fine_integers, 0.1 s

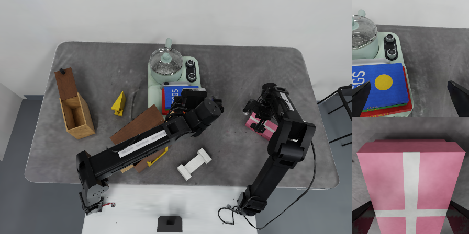R 358 -426 34, -14 -23 -96, 81 -58 1, 75. L 361 -93 282, 83 -21 -51, -14 -98 17, 86. Camera 4 11 941, 39 -3 -92, 2 -100 4
35794,-42585,3439,26537,13648,-3529,7526,36055,-9267,28184,25580,-510,14124,8587

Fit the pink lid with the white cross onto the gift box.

35715,-42490,3192,26600,13672,-3504,3909,36061,-9261,28181,25568,-489,14146,8196
